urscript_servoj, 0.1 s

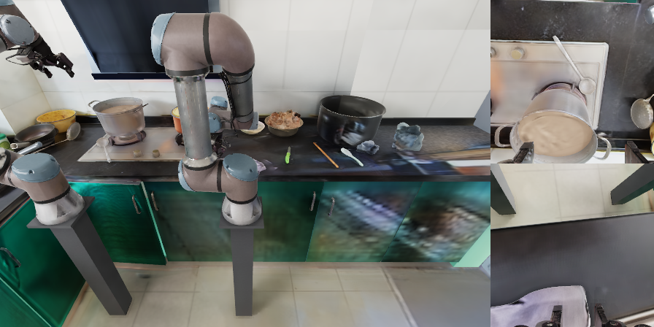R joints 86 -90 144 -144 -78 5, 345 -187 30, 2 21 -98, 14 97 21, 34. L joints 72 -127 112 -102 -82 -16, 370 412 431, 48 0 -88, -1 100 -1, 88. Camera -656 -371 676, 83 1 -56, 1 -100 0
servoj([1.4956, -1.5781, 2.5097, -2.5059, -1.3553, 0.0803]) # right
rq_move(157) # right
servoj([1.2595, -2.2179, 1.9549, -1.7795, -1.4246, -0.2844]) # left
rq_move(0) # left

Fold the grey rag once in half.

servoj([1.5011, -1.5682, 2.5133, -2.5205, -1.3553, 0.0860]) # right
rq_move(183) # right
